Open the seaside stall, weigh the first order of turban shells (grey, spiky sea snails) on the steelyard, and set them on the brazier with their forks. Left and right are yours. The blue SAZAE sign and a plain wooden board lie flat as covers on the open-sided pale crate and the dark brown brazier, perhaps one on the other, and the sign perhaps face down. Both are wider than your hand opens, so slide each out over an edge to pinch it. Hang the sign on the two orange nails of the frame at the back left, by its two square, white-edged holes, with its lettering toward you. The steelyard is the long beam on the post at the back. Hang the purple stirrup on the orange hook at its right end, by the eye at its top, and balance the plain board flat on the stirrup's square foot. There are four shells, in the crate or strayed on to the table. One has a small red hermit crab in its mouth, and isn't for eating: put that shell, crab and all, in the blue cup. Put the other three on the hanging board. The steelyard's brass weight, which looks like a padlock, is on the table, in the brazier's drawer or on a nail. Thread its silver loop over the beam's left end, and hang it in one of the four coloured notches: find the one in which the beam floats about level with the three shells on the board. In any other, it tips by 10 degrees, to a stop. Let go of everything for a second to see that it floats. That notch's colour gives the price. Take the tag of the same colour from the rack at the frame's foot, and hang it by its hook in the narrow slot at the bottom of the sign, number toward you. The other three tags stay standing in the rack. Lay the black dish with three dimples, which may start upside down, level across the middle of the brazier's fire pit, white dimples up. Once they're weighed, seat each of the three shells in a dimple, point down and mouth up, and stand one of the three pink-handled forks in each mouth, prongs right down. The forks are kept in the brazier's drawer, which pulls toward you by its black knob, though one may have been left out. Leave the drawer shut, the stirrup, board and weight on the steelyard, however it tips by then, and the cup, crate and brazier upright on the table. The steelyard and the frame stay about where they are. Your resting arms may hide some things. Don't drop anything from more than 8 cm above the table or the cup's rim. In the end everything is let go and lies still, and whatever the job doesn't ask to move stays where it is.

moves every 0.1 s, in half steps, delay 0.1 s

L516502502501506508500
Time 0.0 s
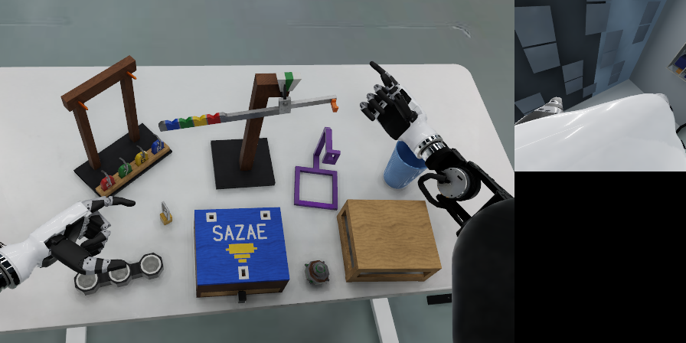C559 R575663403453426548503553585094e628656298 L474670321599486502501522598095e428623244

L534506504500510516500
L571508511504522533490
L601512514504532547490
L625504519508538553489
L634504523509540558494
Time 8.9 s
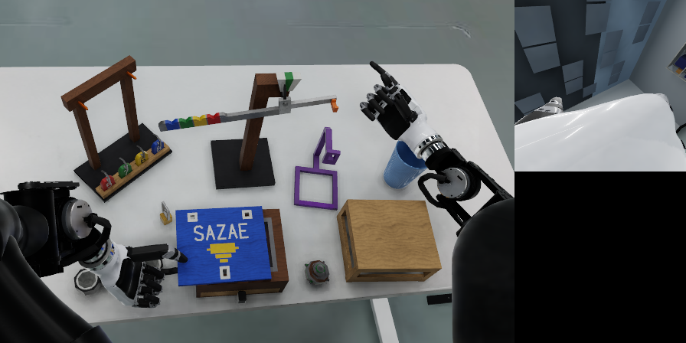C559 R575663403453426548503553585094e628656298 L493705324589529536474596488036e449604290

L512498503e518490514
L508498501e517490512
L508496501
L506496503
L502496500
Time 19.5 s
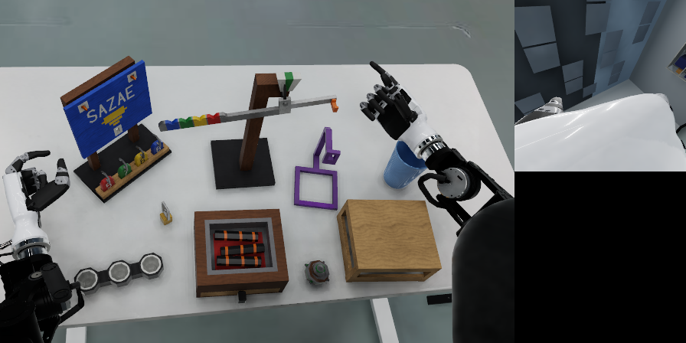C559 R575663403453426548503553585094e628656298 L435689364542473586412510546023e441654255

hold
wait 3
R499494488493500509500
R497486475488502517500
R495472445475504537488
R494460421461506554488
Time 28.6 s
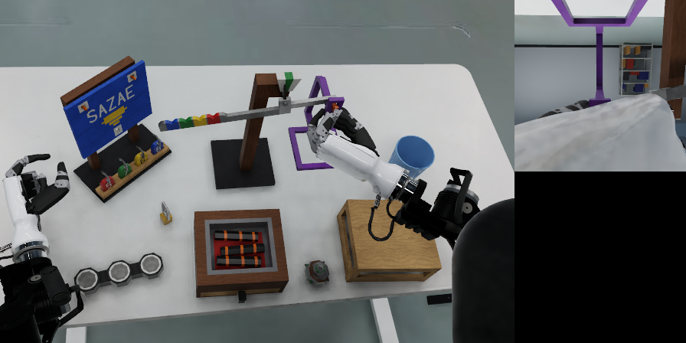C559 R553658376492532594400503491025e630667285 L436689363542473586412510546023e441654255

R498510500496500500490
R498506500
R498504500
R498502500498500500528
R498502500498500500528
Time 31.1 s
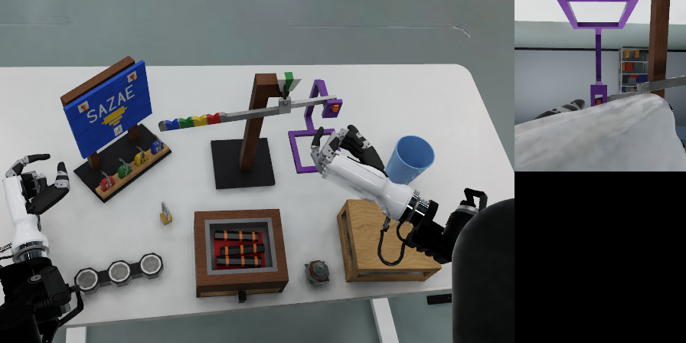C559 R554656366492534594401504490042e635668280 L436689363542473586412510546024e441654255

hold
hold
hold
hold
hold
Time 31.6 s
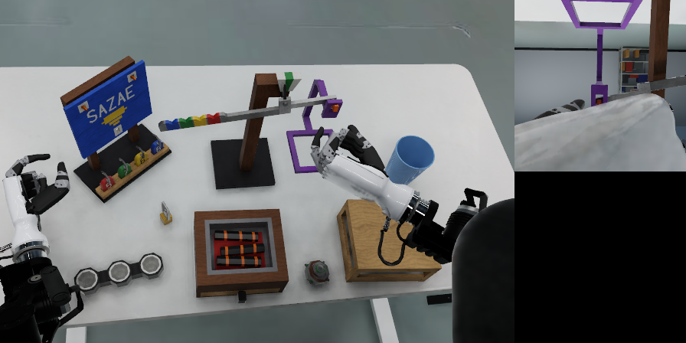C559 R554656366492534594401504490042e635668280 L436689363542473586412510546024e441654255

hold
hold
hold
hold
hold
hold
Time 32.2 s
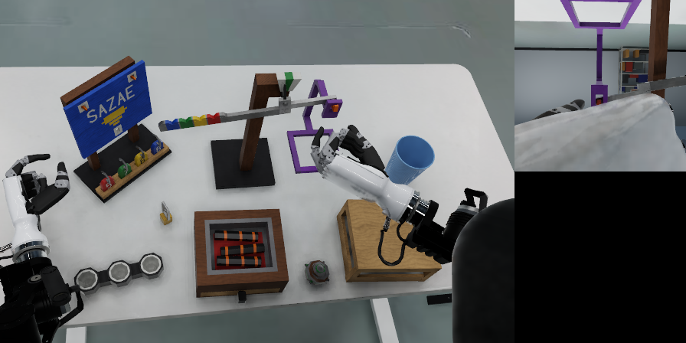C559 R554656366492534594401504490042e635668279 L436689363542473586412510546024e441654255

hold
hold
hold
hold
hold
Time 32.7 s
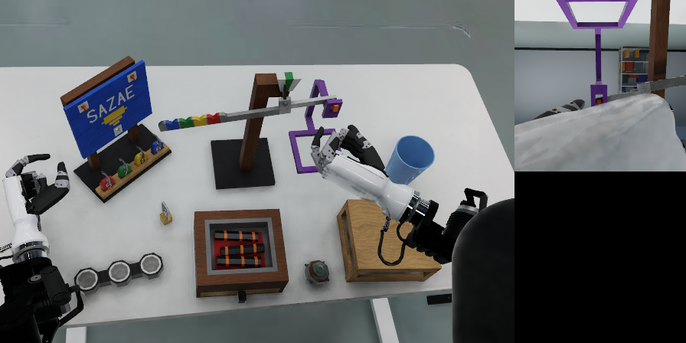C559 R554656366492534594401504490042e635668279 L436689363542473586412510546024e441654255

hold
hold
hold
hold
hold
hold
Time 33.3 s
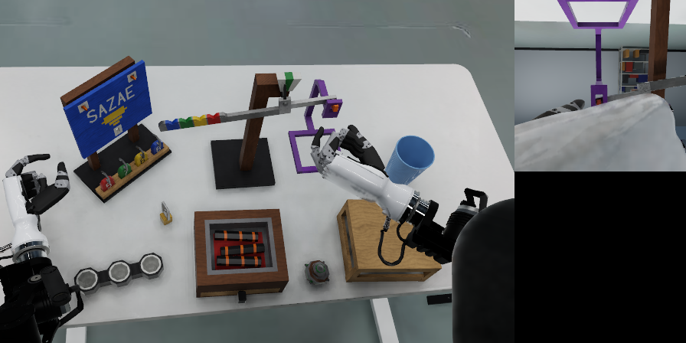C559 R554656366492534594401504490042e635668279 L436689363542473586412510546024e441654255

hold
hold
hold
hold
hold
hold
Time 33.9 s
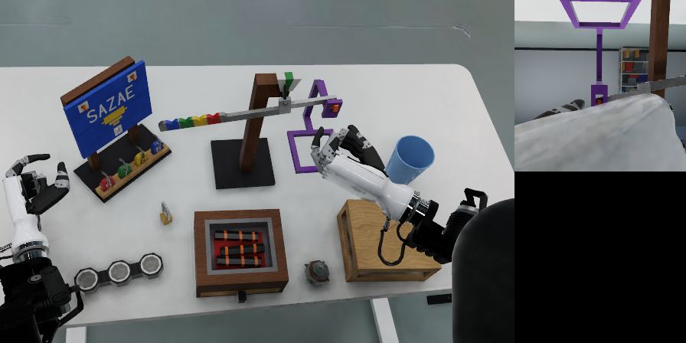C559 R554656366492534594401504490042e636667279 L436689363542473586412510546024e441654255

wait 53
R504502500507496493500
R506502499516492486500
R517508496534486472500
R525512495547480459500
R533518496554478450500
R535516496559476449500
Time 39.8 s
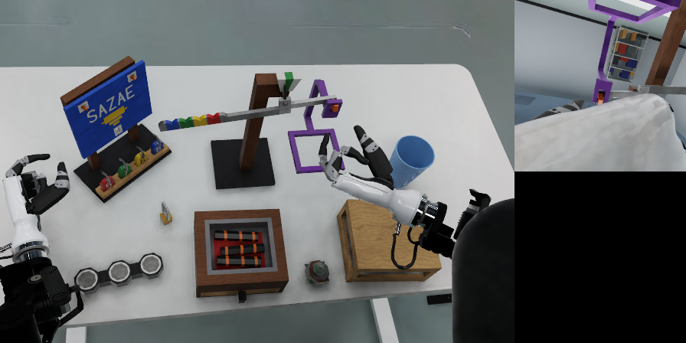C559 R557656364483504599408535483042e643661280 L436689363542473586412510546024e441654255

R535518494559474447500e546436516
R537518496559474447500e540436519
R536518498559472447500
R534522498557472449500
R534524498556472451500
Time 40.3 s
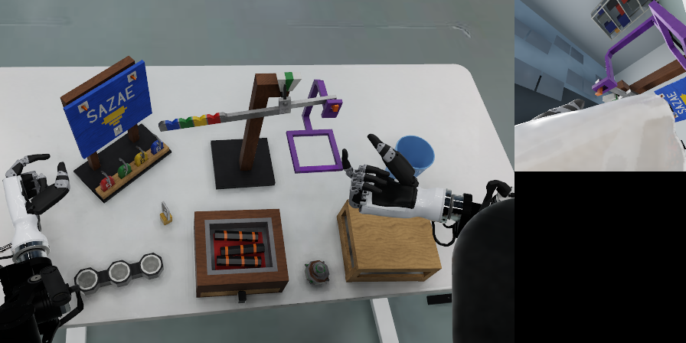C559 R564661361455470584435576493042e652648283 L436689363542473586412510546024e441654255

R535524496557470449500
R534528498557468449505e509440527
R532528498555466448505e505438529
R534530500555466444500
R532530500553466446500
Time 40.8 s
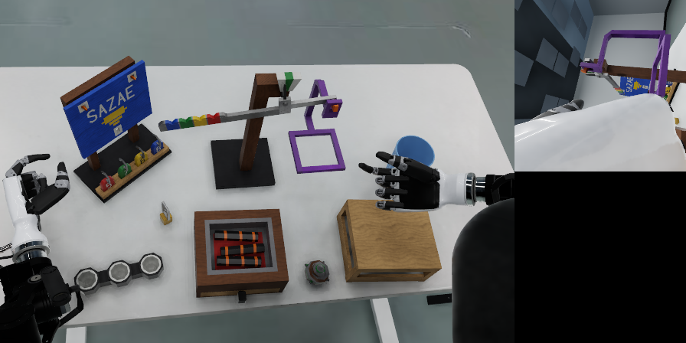C559 R572671358415468542479593528044e654635289 L436689363542473586412510546024e441654255

R531534498549468446500
R531538498549468444500e500448514
R529540493547466441500e498444514
R529542493546466439500
R527544495544468439500
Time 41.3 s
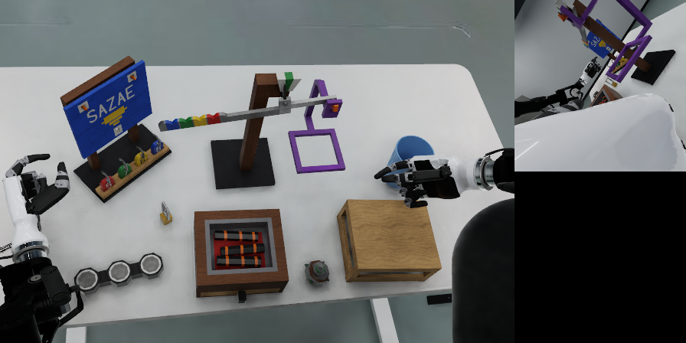C559 R580682357400503509508578562044e654625292 L436689363542473586412510546024e441654255

R525548493542470437500
R523548491538472440500
R522546489535472442500e486470518
R511534491525478459500e484472518
R503518494517484474500
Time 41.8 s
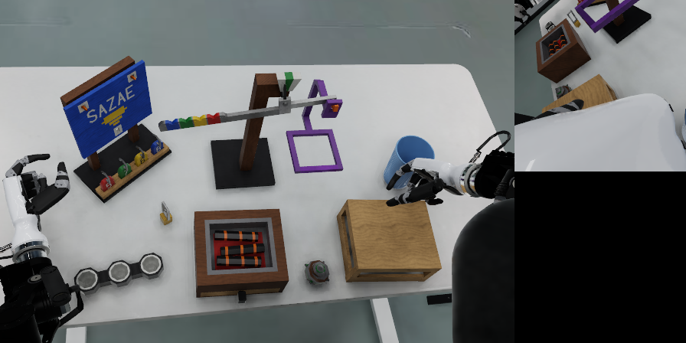C559 R588695355416555495523543588044e652620294 L436689363542473586412510546024e441654255

R500508500507494489500
R496504498
hold
hold
hold
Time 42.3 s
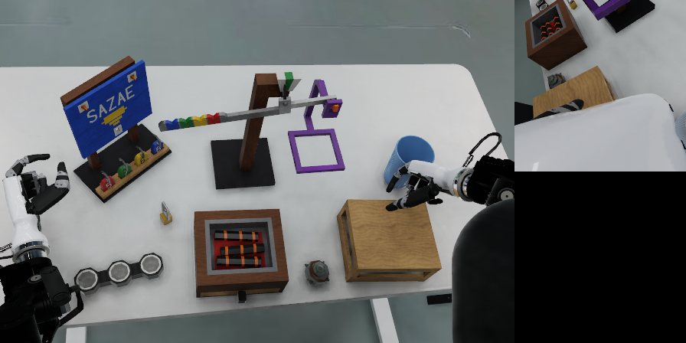C559 R589697355421561495522536591044e651619296 L436689363542473586412510546024e441654255

hold
hold
hold
hold
hold
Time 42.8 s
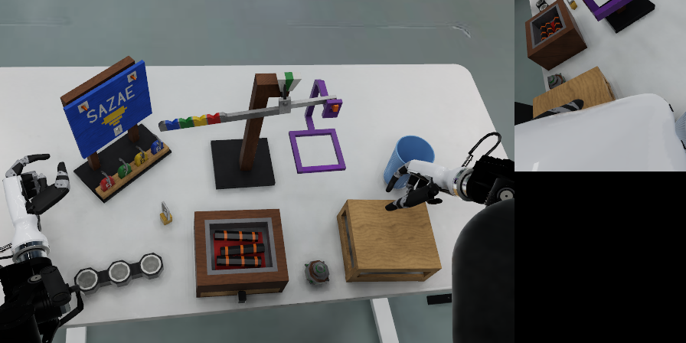C559 R589697355421561495522536591044e651619296 L436689363542473586412510546024e441654255

hold
hold
hold
hold
hold
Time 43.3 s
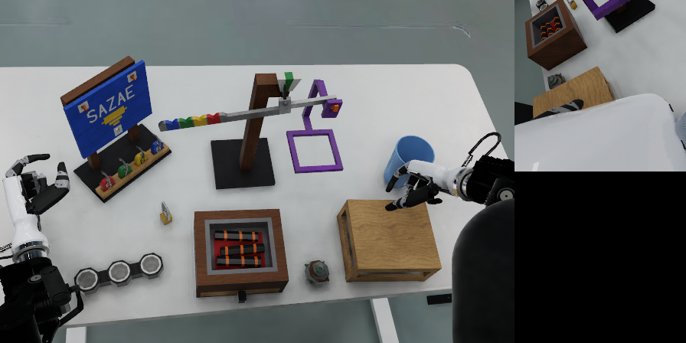C559 R589697355421561495522536591044e651619296 L436689363542473586412510546024e441654255

hold
hold
hold
hold
hold
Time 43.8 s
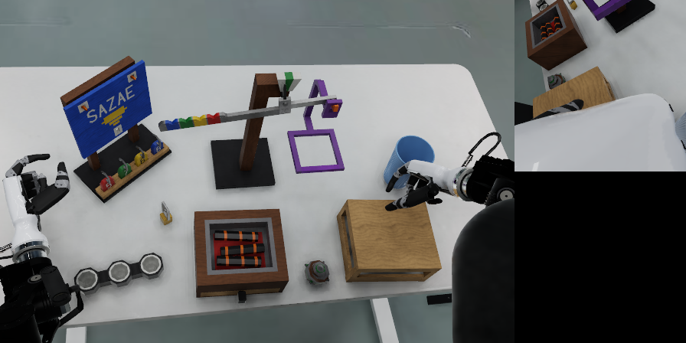C559 R589697355421561495522536591044e651619296 L436689363542473586412510546024e441654255

R500506498
R500512498
R502516498
R502512498
R501510494e493484507
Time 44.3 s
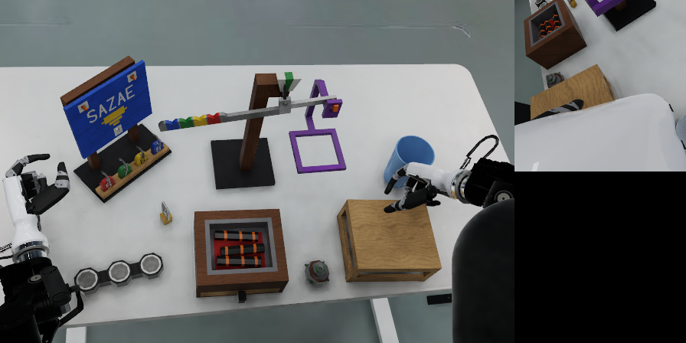C559 R589699354421561494522536591044e650619296 L436689363542473586412510546024e441654255

R501512492e491482509
R498504498
R499500494
R499500488
R502500486
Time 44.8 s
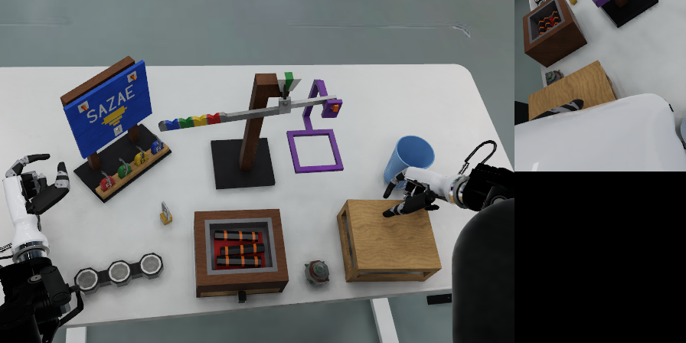C559 R588700353421561494522536591044e650617297 L436689363542473586412510546024e441654255

R504500486e498480500
R504502484e498478502
R504498486
R501498488
R503500488
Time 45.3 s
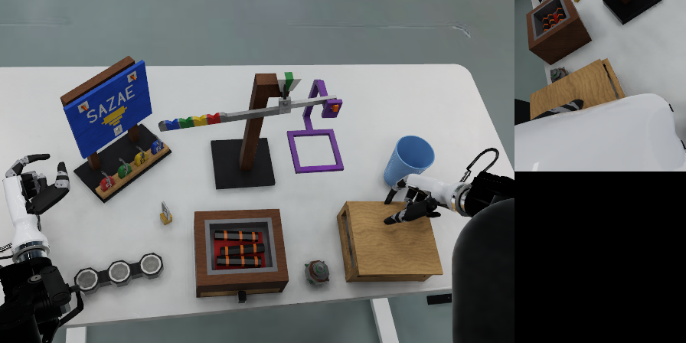C559 R589701349421561494522536591045e650614297 L436689363542473586412510546024e441654255

R504500486
R504500484e498482500
R503502488e494480503
R501498490
R497498488
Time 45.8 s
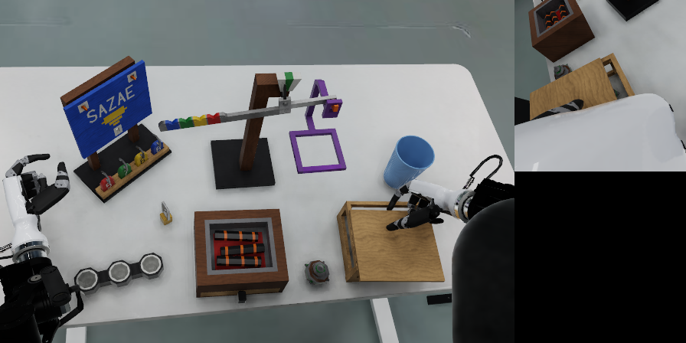C559 R589701346421561495522536591045e650611296 L436689363542473586412510546024e441654255

R500500484
R503500488
R503494492e496482501
R504488499e494476501
R500484502
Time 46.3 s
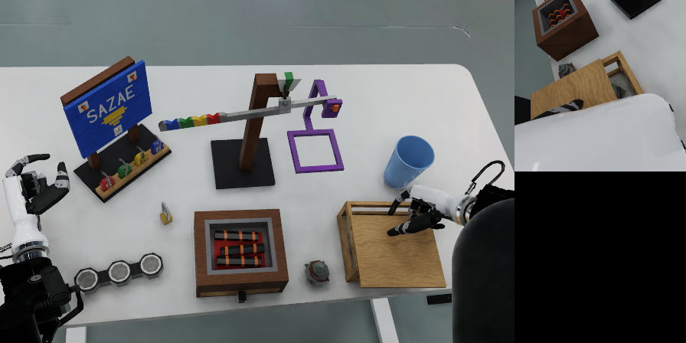C559 R590700344421561495522537590045e650610296 L436689363542473586412510546024e441654255

R498484500
R500490498
R502496500
hold
hold
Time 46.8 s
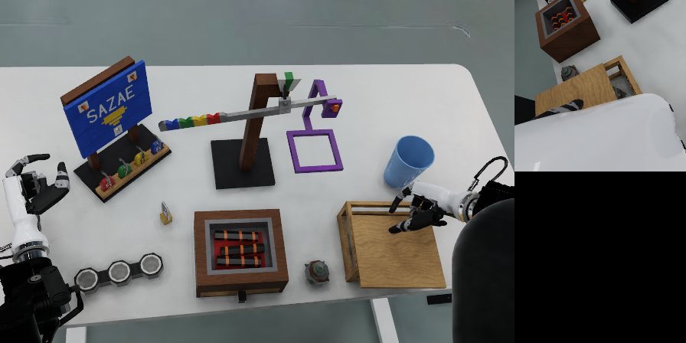C559 R589698344421561494522536591045e649608295 L436689363542473586412510546024e441654255

hold
hold
hold
hold
hold
hold
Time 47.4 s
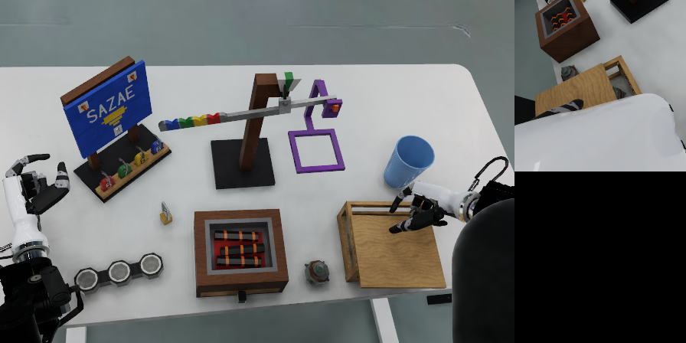C559 R589698344421561495522536591045e650608295 L436689363542473586412510546024e441654255

hold
hold
hold
hold
hold
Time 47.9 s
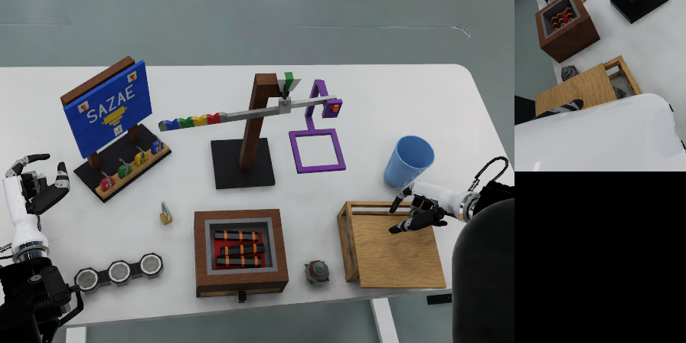C559 R589698344421561495522536591045e650608295 L436689363542473586412510546024e441654255

hold
hold
hold
hold
hold
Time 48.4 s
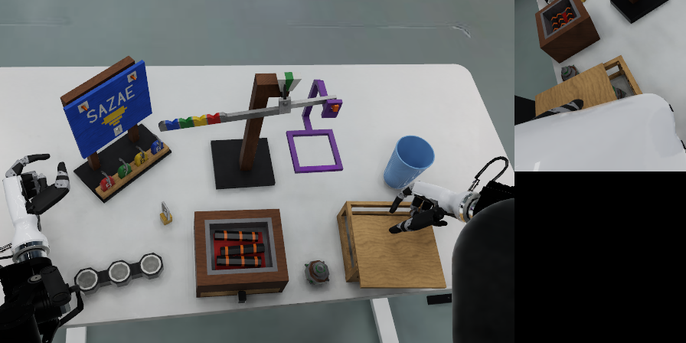C559 R589698344421561495522536591045e650608295 L436689363542473586412510546024e441654255

hold
hold
hold
hold
hold
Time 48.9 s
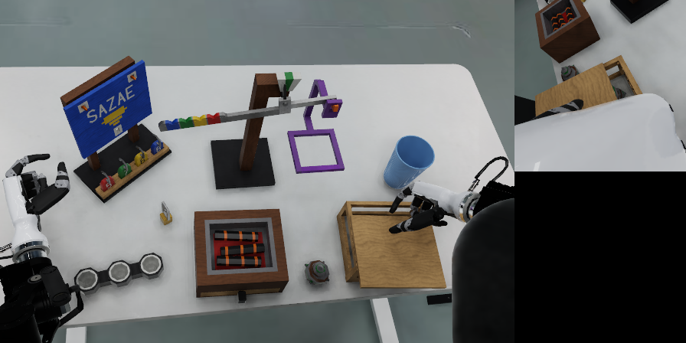C559 R589698344421561495522536591045e650608295 L436689363542473586412510546025e441654255

hold
hold
hold
hold
hold
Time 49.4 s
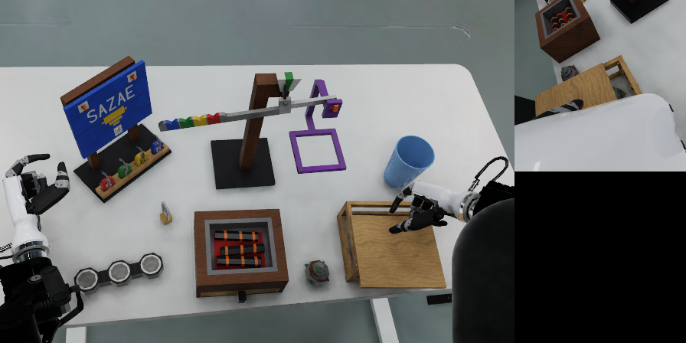C559 R589698344421561495522536591045e650608295 L436689363542473586412510546025e441654255

hold
hold
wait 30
R501494488496506503500
R505488478491512509500
R512472453479526520496
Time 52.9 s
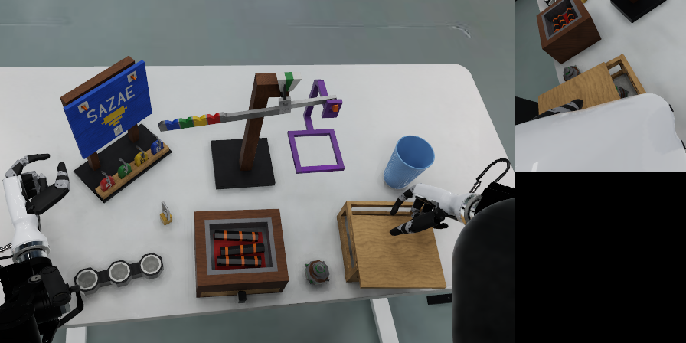C559 R590697341419559496524540588045e652607292 L436689363542473586412510546025e441654255

R518458434468538528500
R522456422459548535493
R524458420457556537494e542478417
R521472428456554531500e531482429
R515480441458550527500
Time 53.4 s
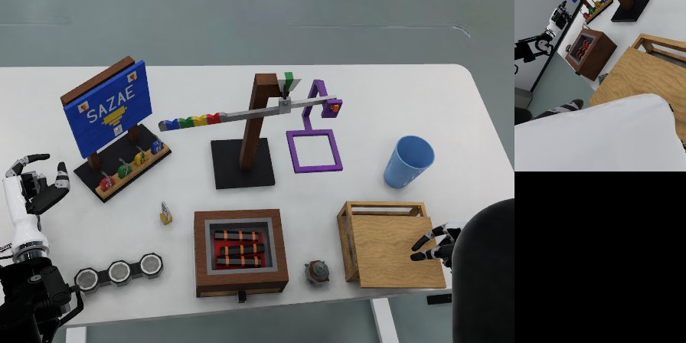C559 R593688323408537514538573557041e661604278 L436689363542473586412510546025e441654255

R511492445457550525500
R511498445455552525500
R510504449457552525500
R510510453459554525500
R508530471473556527496
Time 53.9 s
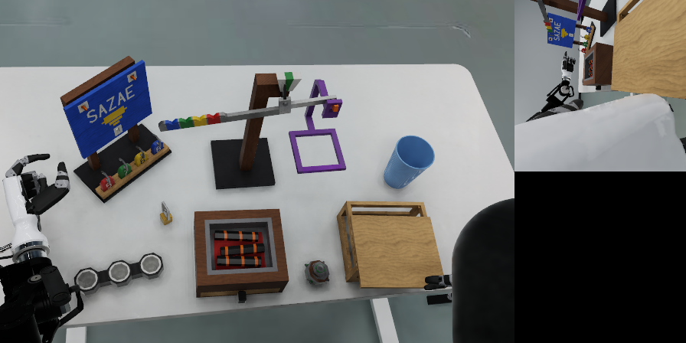C559 R595687308416526547530596500041e665604267 L436689363542473586412510546025e441654255

R505548489485560526500
R503570504499560522500
R498582518512558518500
R495568511508542513500
R496554503503528508500e485552561
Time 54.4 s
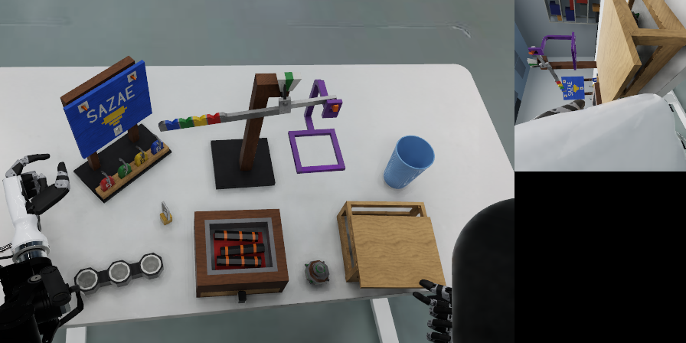C559 R595698312442511581509599493036e664608271 L436689363542473586412510546025e441654255

R496528498501512504500
R497510496
hold
hold
hold
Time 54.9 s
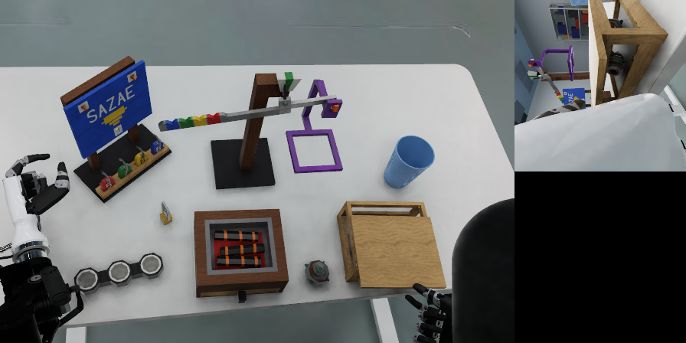C559 R594703312449508586505600494036e663614277 L436689363542473586412510546025e441654255

hold
hold
hold
hold
hold
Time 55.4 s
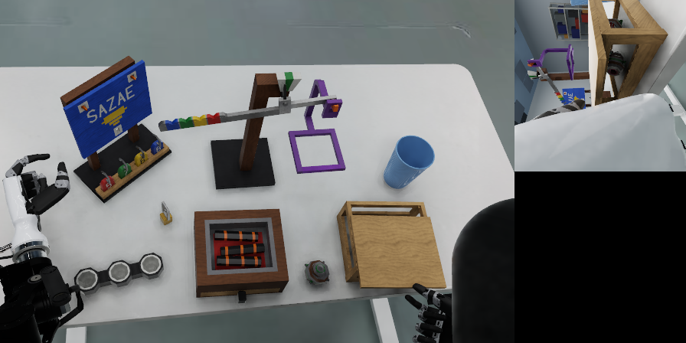C559 R594703313449508586505600494036e663614277 L436689363542473586412510546025e441654255

hold
hold
hold
hold
hold
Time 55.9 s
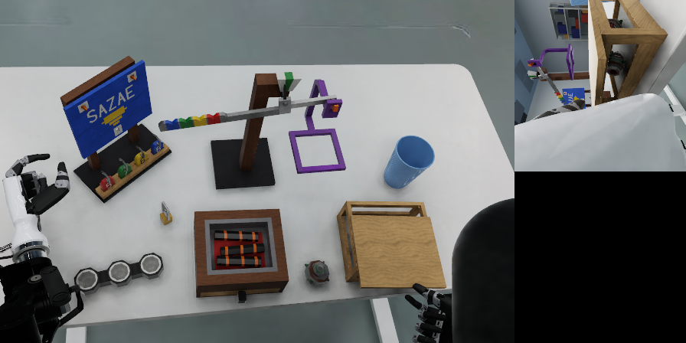C559 R594703313449508586505600494036e663614277 L436689363542473586412510546025e441654255

hold
hold
hold
hold
R499502506
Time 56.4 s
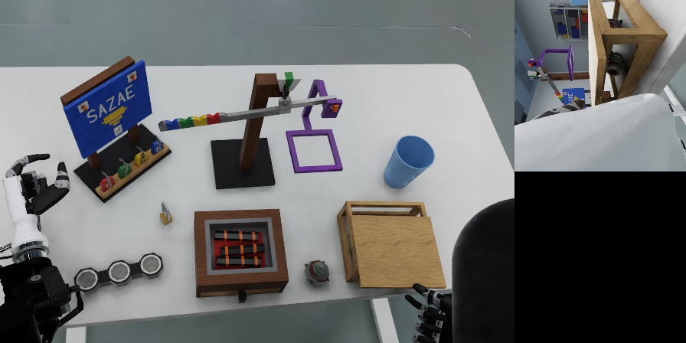C559 R594703313449508586505600494036e663614277 L436689363542473586412510546025e441654255

R497502512
R494500515
R495500509
R495500509
R494500513
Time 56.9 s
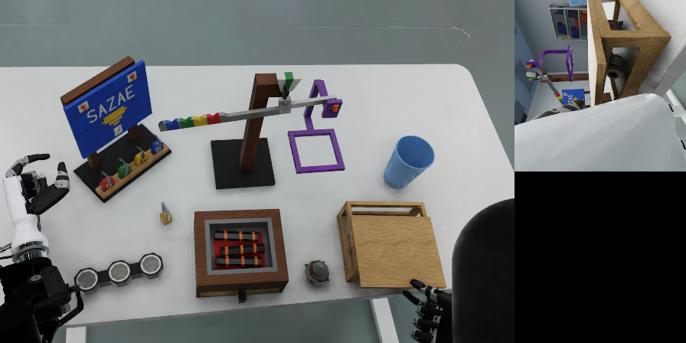C559 R594704315449508586505600494036e662615279 L436689363542473586412510546025e441654255

R494500515
R497500512
R497500512
R496498514
R494498515
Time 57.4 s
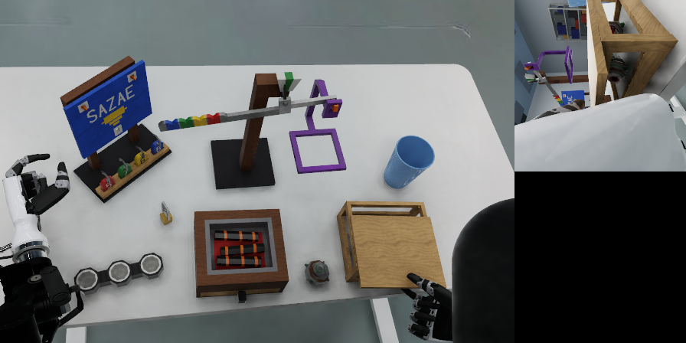C559 R593704318449508586505600494036e661615280 L436689363542473586412510546025e441654255

R497498510
R498500504
hold
hold
hold
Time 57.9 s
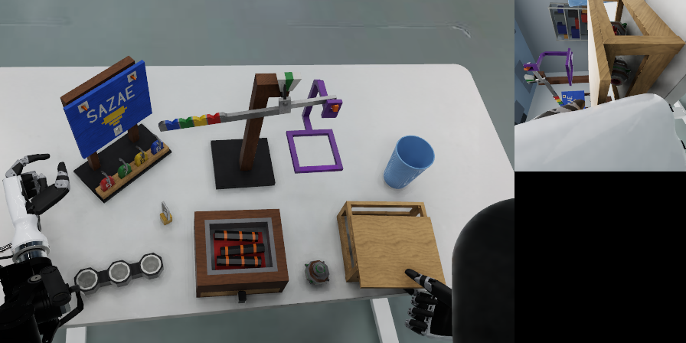C559 R592704319449508586505600494036e661615281 L436689363542473586412510546025e441654255

hold
R500500502500500500467
R500500500498500500467
R500500500498500500494
hold
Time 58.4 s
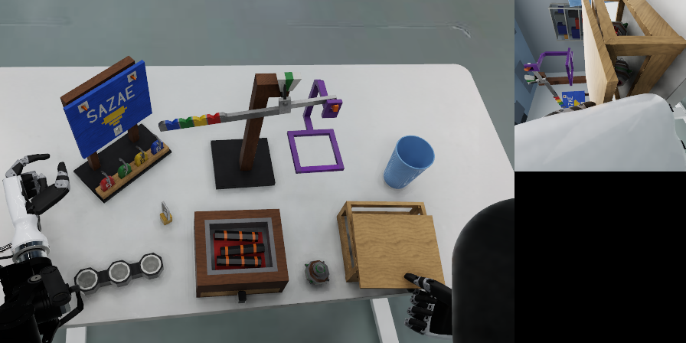C559 R592704320449508586505600494006e661615281 L436689363542473586412510546025e441654255

hold
hold
R502486498
R502472498
R500448502
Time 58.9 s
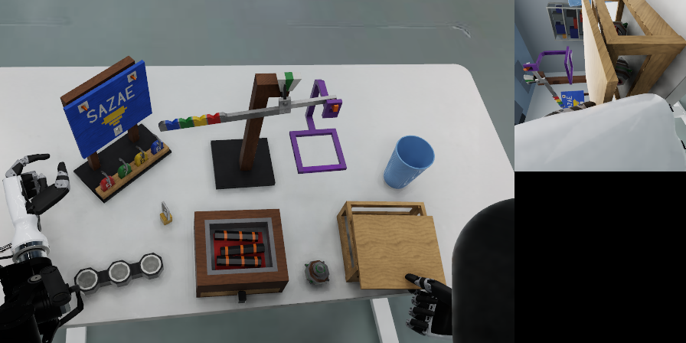C559 R592702319449509585506600493006e661614280 L436689363542473586412510546025e441654255

R500436504
R499446506
R501464506
R502482502
R500492502
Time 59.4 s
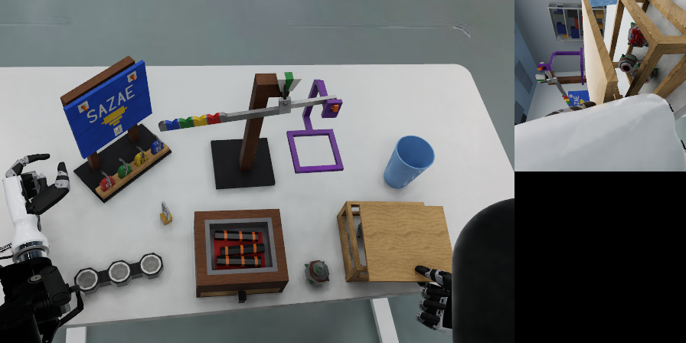C559 R592692319449509585506600493006e664608272 L436689363542473586412510546025e441654255

hold
hold
hold
hold
hold
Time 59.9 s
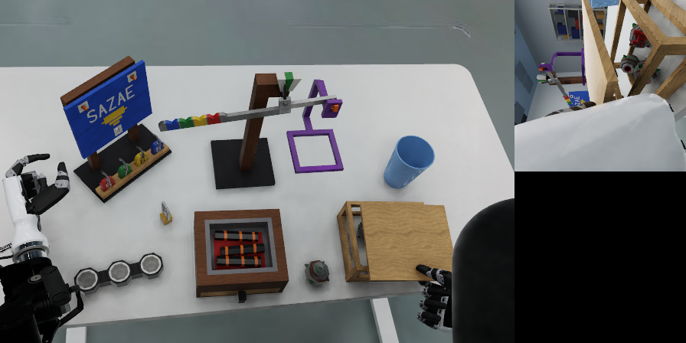C559 R592692319449509586506600493006e664608272 L436689363542473586412510546025e441654255

hold
hold
hold
hold
hold
